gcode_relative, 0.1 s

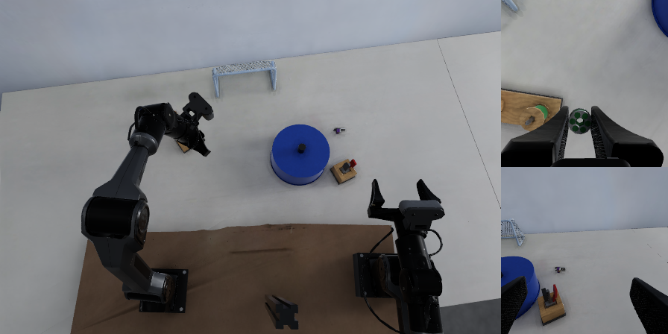R 187 -312 212, 96 -7 -27, -8 -100 -1, 100. L 392 175 110, 20 -24 -95, -78 -63 0, 22. Camera -11 44 991, 33 -1 -95, -7 -100 -1

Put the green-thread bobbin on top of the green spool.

T2 G91 G1 X6.8 Y7.3 Z0.7 A0.0 B-0.2 C1.3 S11.7
